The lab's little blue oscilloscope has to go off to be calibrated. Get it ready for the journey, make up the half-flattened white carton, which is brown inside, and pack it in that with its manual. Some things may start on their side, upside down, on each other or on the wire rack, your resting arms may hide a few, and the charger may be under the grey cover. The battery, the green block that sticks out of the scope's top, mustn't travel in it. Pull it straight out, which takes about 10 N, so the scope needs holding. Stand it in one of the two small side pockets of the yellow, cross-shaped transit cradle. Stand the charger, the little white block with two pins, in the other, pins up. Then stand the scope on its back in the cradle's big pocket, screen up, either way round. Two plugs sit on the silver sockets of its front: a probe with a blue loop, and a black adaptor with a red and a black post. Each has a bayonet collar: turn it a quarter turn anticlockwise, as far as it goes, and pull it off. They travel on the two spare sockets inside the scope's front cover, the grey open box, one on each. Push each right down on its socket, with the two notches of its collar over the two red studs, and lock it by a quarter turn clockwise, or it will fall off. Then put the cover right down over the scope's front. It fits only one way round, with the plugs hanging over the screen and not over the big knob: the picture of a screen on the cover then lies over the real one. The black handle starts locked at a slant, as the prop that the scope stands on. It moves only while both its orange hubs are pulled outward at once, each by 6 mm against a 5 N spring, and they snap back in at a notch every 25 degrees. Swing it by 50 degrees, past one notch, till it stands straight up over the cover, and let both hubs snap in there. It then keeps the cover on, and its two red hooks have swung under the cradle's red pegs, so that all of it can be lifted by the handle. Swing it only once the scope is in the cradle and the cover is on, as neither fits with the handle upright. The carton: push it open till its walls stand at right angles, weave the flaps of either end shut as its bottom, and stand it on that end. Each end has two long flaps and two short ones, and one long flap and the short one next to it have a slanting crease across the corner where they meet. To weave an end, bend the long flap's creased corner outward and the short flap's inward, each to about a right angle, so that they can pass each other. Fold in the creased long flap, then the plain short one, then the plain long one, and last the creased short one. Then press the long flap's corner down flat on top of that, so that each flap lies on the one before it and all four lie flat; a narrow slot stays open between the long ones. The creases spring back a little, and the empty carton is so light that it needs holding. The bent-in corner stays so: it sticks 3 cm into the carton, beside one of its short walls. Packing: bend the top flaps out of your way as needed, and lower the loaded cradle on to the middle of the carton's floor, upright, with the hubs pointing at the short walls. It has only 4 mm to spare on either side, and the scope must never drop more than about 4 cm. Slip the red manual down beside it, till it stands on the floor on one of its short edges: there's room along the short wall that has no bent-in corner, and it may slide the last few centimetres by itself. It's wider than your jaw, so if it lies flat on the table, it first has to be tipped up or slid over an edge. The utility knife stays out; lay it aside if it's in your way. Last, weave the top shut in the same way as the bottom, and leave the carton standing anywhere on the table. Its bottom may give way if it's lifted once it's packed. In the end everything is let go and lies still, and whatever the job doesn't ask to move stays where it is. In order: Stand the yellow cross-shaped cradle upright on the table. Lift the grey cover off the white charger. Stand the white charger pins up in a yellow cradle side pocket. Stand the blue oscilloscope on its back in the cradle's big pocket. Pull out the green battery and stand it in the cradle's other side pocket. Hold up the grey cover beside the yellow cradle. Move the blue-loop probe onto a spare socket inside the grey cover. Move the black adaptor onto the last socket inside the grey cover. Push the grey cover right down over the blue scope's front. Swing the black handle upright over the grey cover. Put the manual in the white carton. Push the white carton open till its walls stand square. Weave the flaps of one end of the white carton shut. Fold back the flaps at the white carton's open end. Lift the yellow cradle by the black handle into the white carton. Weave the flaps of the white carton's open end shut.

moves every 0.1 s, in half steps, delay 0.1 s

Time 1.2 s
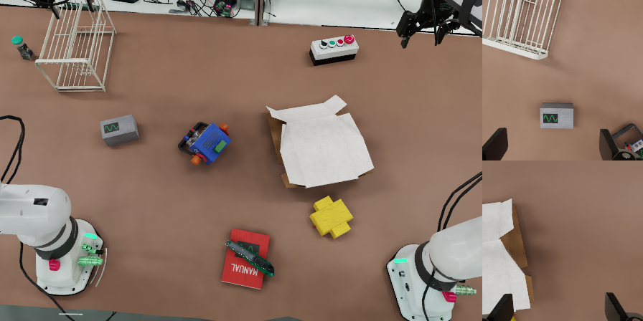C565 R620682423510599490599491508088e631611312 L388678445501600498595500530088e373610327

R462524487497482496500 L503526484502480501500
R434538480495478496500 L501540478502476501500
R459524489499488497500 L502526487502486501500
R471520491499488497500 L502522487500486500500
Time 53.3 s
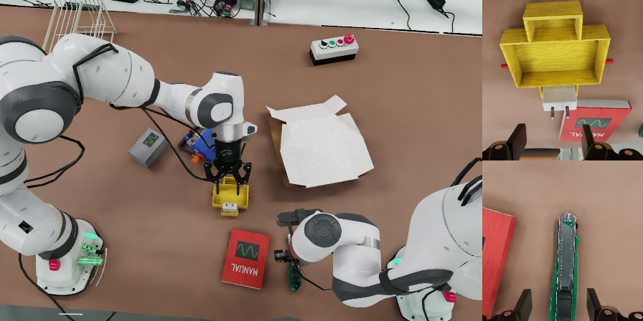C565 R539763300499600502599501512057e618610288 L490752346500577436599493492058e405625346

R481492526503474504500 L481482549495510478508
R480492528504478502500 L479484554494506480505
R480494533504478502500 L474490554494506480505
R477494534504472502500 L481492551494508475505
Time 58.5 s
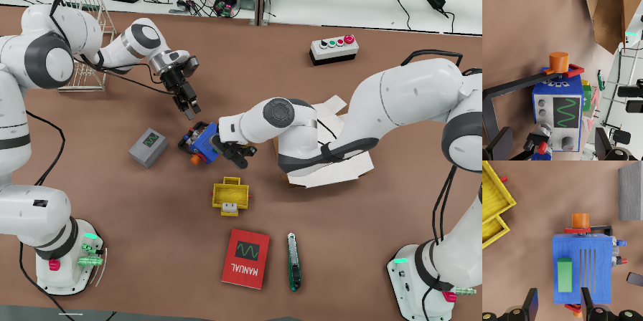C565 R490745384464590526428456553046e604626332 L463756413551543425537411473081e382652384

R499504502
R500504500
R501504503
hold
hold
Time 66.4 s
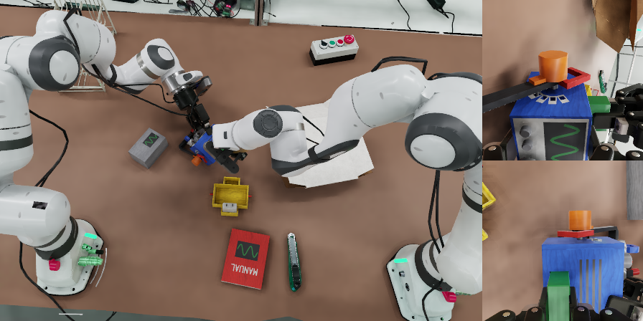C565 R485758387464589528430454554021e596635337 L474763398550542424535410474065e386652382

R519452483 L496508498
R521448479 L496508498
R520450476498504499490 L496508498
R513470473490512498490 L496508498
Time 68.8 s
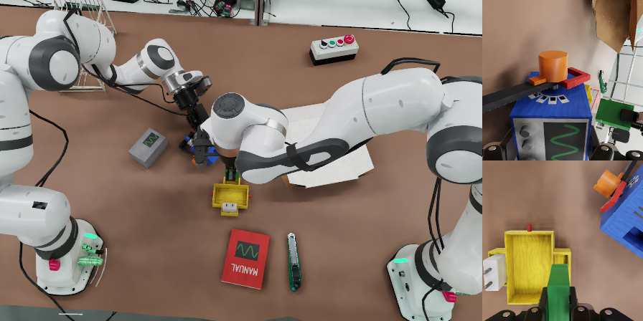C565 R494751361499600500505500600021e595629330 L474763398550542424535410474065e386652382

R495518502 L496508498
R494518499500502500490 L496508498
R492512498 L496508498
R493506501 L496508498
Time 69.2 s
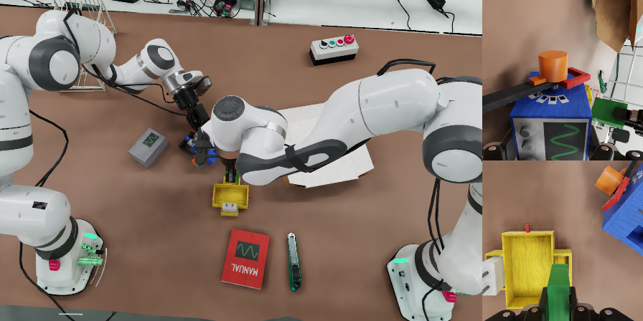C565 R494754361500600499506501600021e595630330 L474763398550542424535410474065e386652382

R495502502 L496508498
R495502502 L496508498
R496502500 L496508498
R496502500 L496508498
R496504500 L496508498
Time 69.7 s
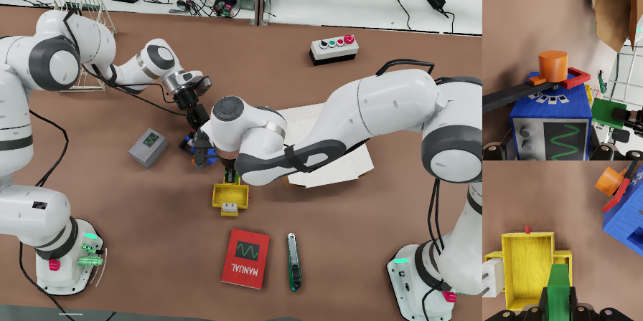C565 R494754361500600500506500600021e594631330 L474763398550542424535410474065e386652382

R497502501 L496508498
R497502501 L496508498
L496508498
L496508498
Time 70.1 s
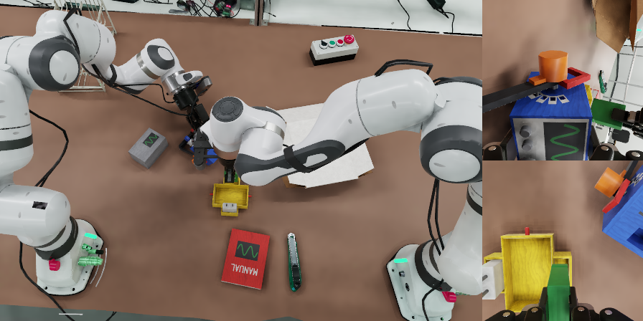C565 R493754362500600500506500600021e594631331 L474763398550542424535410474065e386652382

L496508498
R500506500 L496508498
R499512502 L496508498
R499514502 L496508498
R499514502501500498490 L496508498
R499512502 L496508498
R500510500 L496508498
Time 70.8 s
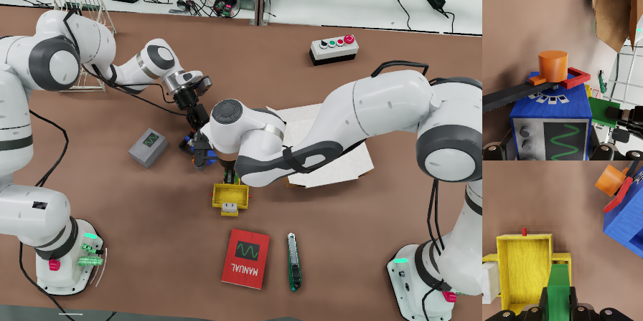C565 R493757362500600500506500600021e593632331 L474763398550542424535410474065e386652382

R500512500 L496508498
R499512502499500497490 L496508498
R500512500 L496508498
R499512502 L496508498
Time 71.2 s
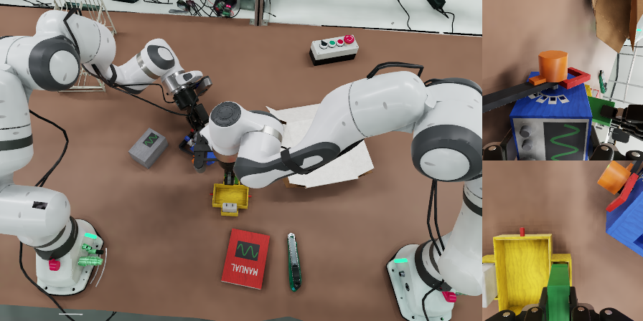C565 R493760362501600500506500600021e592633332 L474763398550542424535410474065e386652382

R500512500 L496508498
R501512498 L496508498
R498514499 L496508498
R500512500 L496508498
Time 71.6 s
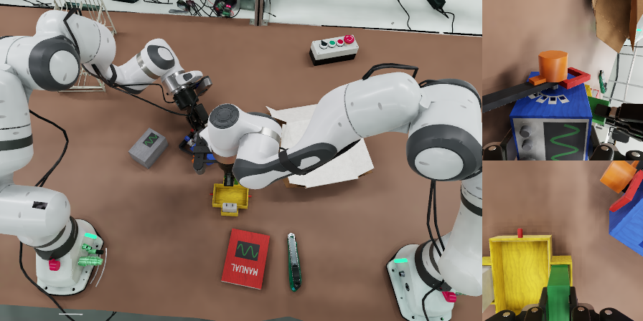C565 R493762362502600500506500600021e591635333 L474763398550542424535410474065e386652382

R500512500 L496508498
R500512500 L496508498
R500512500 L496508498
R500512500 L496508498
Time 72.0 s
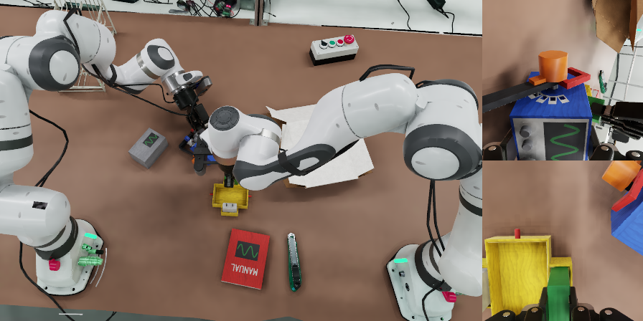C565 R493765362502600500506500600021e590636333 L474763398550542424535410474065e386652382

R500512500 L496508498
R500512500 L496508498
R500512500 L496508498
R498508499 L496508498
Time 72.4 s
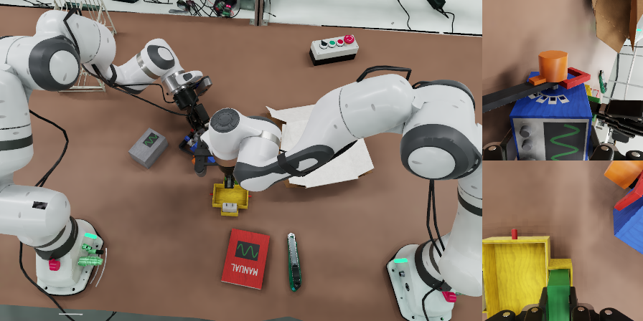C565 R493767362502600500506500600021e589637334 L474763398550542424535410474065e386652382

R500500500 L496508498
L496508498
L496508498
L496508498
R500500500500500500515 L496508498
R500500500500500500515 L496508498
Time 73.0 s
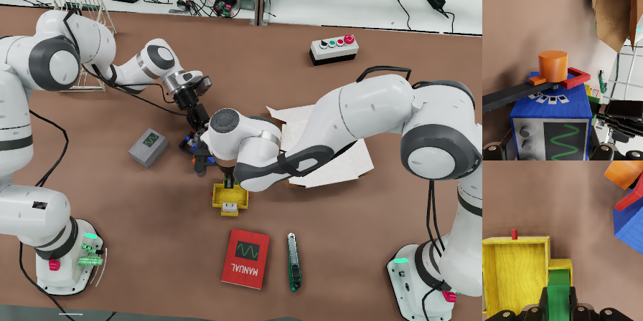C565 R493767362502600500506500600021e589637334 L474763398550542424535410474065e386652382

R500500500500500500515 L496508498
R500500500500500500507 L496508498
L496508498
L496508498
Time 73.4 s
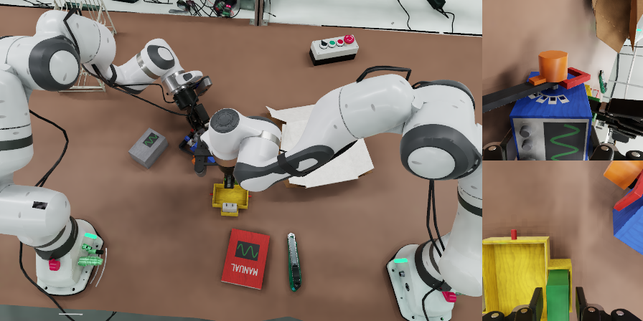C565 R493767362502600500506500600036e590636334 L474763398550542424535410474065e386652382

L496508498
L496508498
L496508498
L496508498
L496508498
R502470501 L496508498
R502440501 L496508498
R504424500500502500500 L496508498
R519436502498514499500 L496508498
R531452508498522499500 L496508498
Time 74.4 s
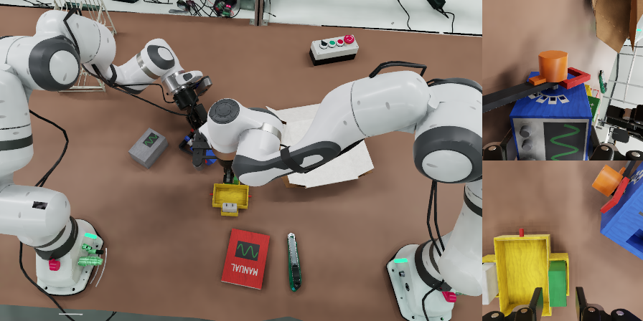C565 R493755362501600500509500600036e593632330 L474763398550542424535410474065e386652382

R545458517500528500500 L496508498
R548458516500532500500 L496508498
R549468514500536500495 L496508498
R547470518500536500495 L496508498
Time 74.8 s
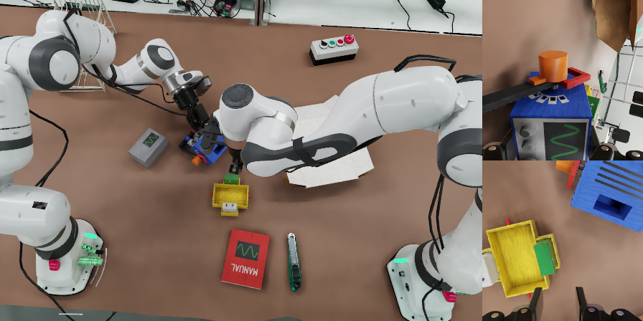C565 R503746367501600499534500594034e600625326 L474763398550542424535410474065e386651382

R543472516502532501500 L497478496
R539474512500528500500 L498448495504502502490
R531480510500522500500 L499432493
R535478514500526500500 L506434483511506505490
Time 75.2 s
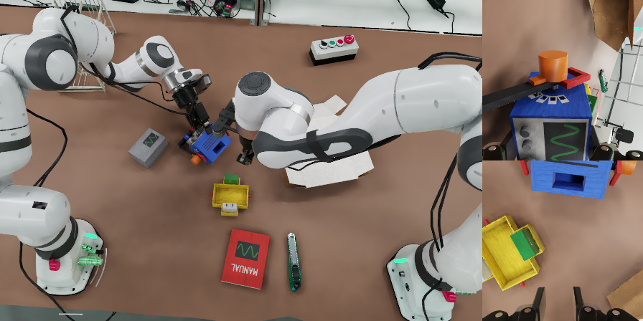C565 R510741370501600500551500586031e605620322 L474759398549544425536411471065e386648380

R545472517501532498500 L509456476517510506490
R551466518501534498500 L514468467527514508490
R548466516500536500500 L517470464528514507490
R548470516500536500495 L510478465529516509490
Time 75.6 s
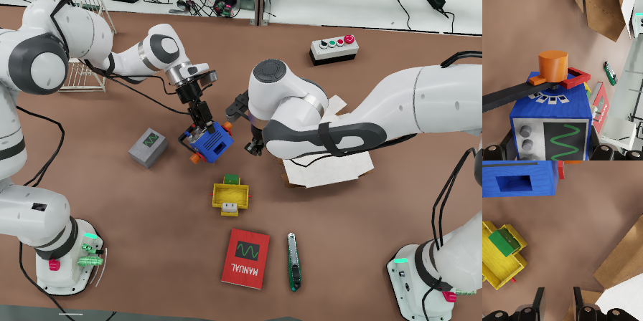C565 R518735374501600500570499571031e610617317 L476751394540558429537419455065e388636371

R550470517500536500495 L509480462528516511490
R547468518500536500500 L512480466528518511490
R547468518500534500500 L514478465528518511490
R550470517500534500500 L512480466528518511490
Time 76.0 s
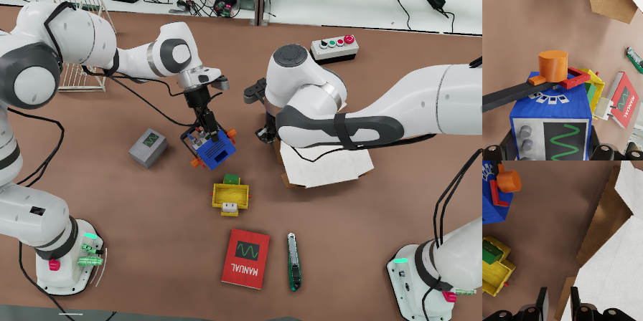C565 R527729378500600500587500550025e615614312 L479748387527575439535434434065e392627359

R548470516500536500500 L510480469528518511490
R548470516501536498500 L509480467525518512490
R548470516501534498500 L509482467524520514490
R548470516500534500500 L511482468526520515490
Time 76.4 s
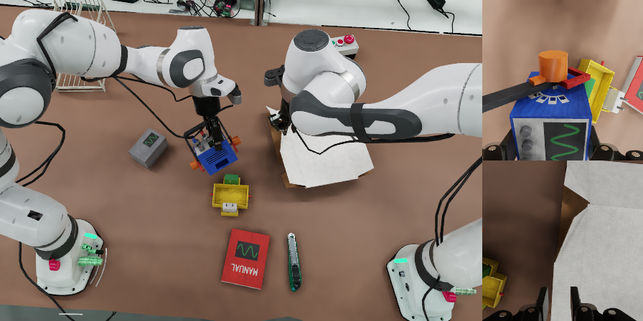C565 R538722383500600500597499523025e620611306 L482745380510589455527454416065e395621347

R550468517500536500500 L511480468525520516490
R549468519500536500500 L510480469525520516490
R545470517500534500500 L509480471524520516490
R527484508500520500500 L503486484513510510490
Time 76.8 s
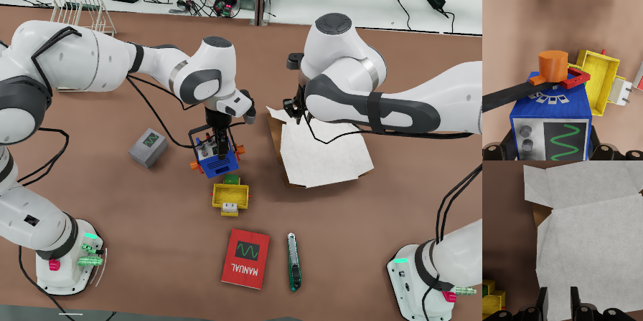C565 R548715387500600500600500496025e623610302 L485742373494596472517473405065e398619341

R510496498 L504484482512510512490
R498504495 L501484483517518515490
L513480468522520519490
L513480468517516515490
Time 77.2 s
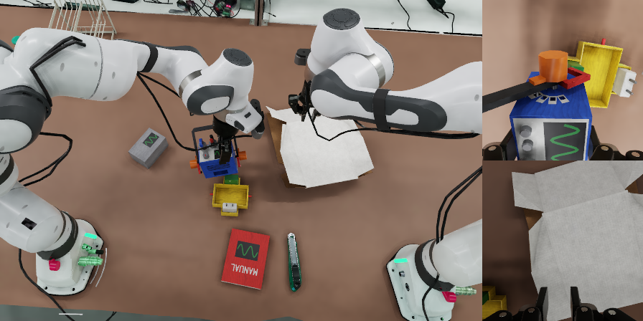C565 R549714387500600500600500494025e624610300 L486741369485597483509484402065e399618338

L502484487514512513490
L500492500506506507490
L502492492506504507490
L502490492506506507490
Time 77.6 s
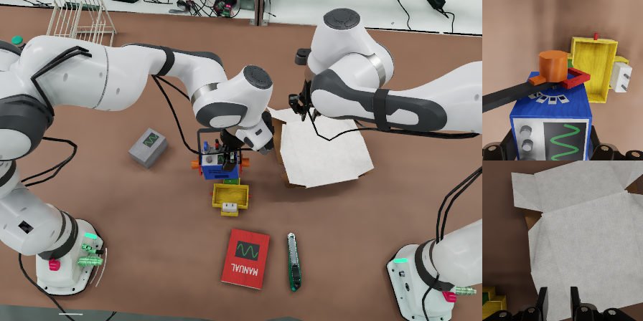C565 R549715387500600500600500494025e624610300 L488739366477597493501493400065e402619336

L501486489509508509490
L503486488509508509490
L502490492509506509490
L501492494506504507490
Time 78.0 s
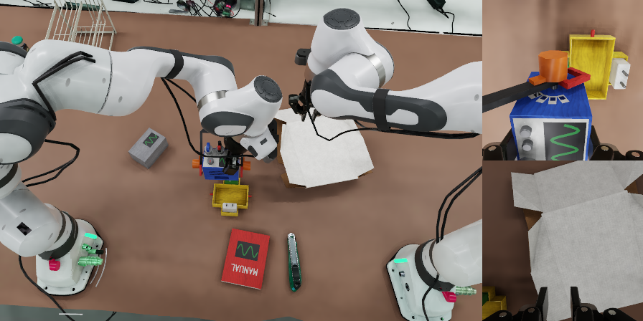C565 R549715387500600500600500494025e624610300 L489737363472596500495499400065e404619335

L499492497
L496492503
L494494504
L495494502
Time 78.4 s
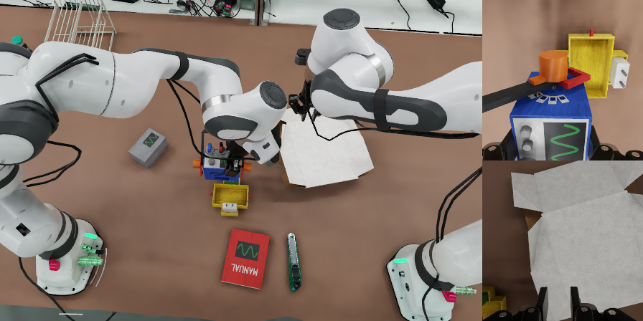C565 R549715387500600500600500494025e624610300 L490737363471596502494500400065e405620335

L495494502
L495494502
L497494501
L498496499
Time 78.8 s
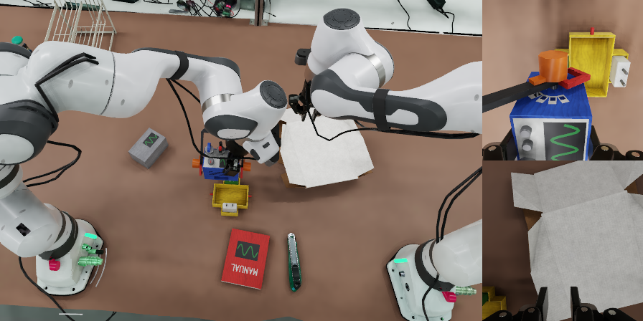C565 R549715387500600500600500494025e624610300 L489737363470595502494500400065e405620335

hold
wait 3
L513504473
L526510446
L523510451
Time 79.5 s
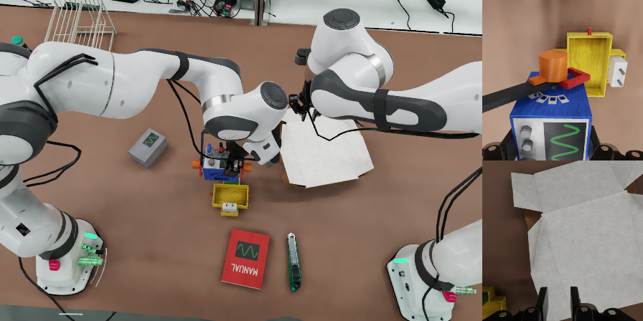C565 R549715387500600500600500494025e624610300 L491737358470595502494500400065e406620334

L522514462
L520514472
L521514466
L513524477
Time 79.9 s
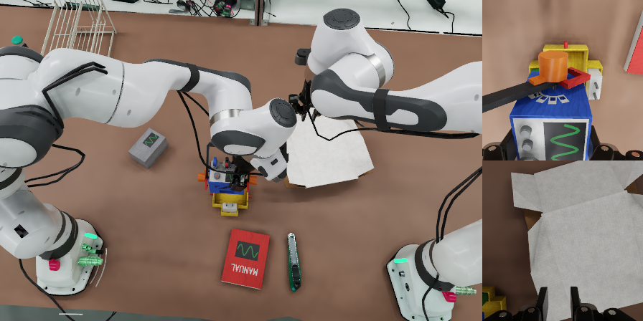C565 R549715387500600500600500494026e624610300 L495740349470595502494500400065e408621334

L504528500
L505534504
L504530500
L504518500
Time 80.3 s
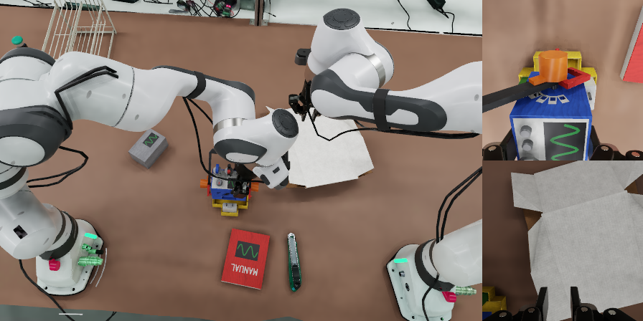C565 R549715387500600500600500494026e624610300 L495745349470595502494500400065e411623335

L502516501
L502518501
L502520501
L504520502
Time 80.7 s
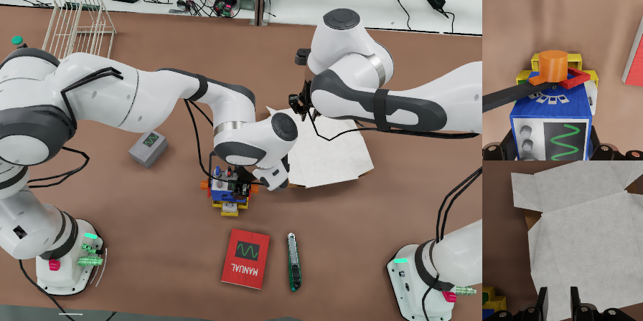C565 R549715387500600500600500494026e624610300 L495747349470595502494500400065e411624336

L504514502
L504508502
hold
hold
